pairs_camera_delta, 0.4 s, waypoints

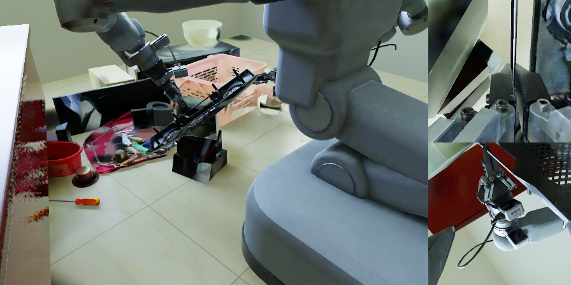R 115 -212 1160, -86 25 -44, 46 2 -89, 86. L -83 -101 1094, 56 70 44, 17 42 -89, 3. Camera 780, 0 -85 -53

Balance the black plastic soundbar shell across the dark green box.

R: position x=-16 y=-36 z=-32 rotation rx=+0.4 ry=-1.0 rz=-0.1 grip=+1 | L: position x=+32 y=-84 z=+4 rotation rx=-7.3 ry=-7.5 rz=-16.7 grip=-3
